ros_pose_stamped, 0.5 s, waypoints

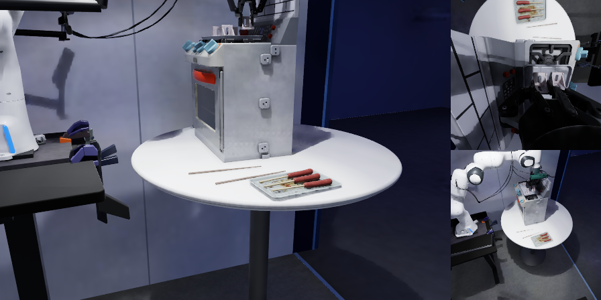R 708 -37 425, -1 3 -100, -99 13 2, 36. Camera 134 -1094 367, 41 86 -29, 90 -43 0
pose: {position: {x: 0.7078, y: -0.0368, z: 0.4252}, orientation: {x: -0.659, y: 0.752, z: 0.017, w: 0.006}}
gripper: {position: 0.0357}

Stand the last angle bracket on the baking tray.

pose: {position: {x: 0.7100, y: -0.0326, z: 0.4068}, orientation: {x: -0.662, y: 0.749, z: 0.010, w: 0.001}}
gripper: {position: 0.0251}
